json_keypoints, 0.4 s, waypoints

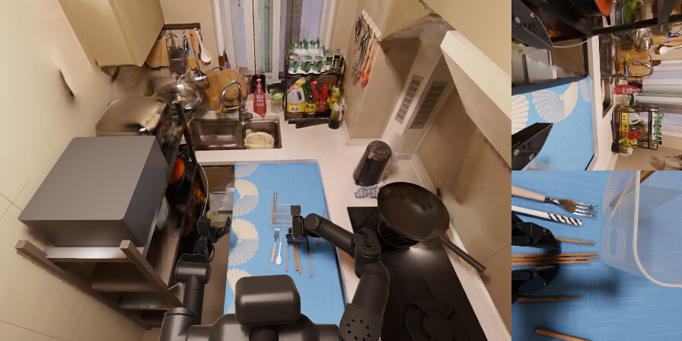R 533 -160 16, 23 1 -97, 3 -100 -1, 30. L 584 220 190, 95 -15 -28, -15 -99 1, 108. Camera -106 -5 1306, 66 3 -75, 2 -100 -3
{"right": {"points": [506.0, -161.7, 133.3, 532.5, -135.5, 16.5, 533.7, -185.0, 16.2]}, "left": {"points": [470.6, 238.1, 224.1, 574.7, 157.0, 190.9, 593.9, 283.6, 189.2]}}

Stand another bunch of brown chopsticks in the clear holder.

{"right": {"points": [505.7, -161.9, 130.2, 533.6, -150.8, 13.6, 534.2, -170.8, 13.6]}}
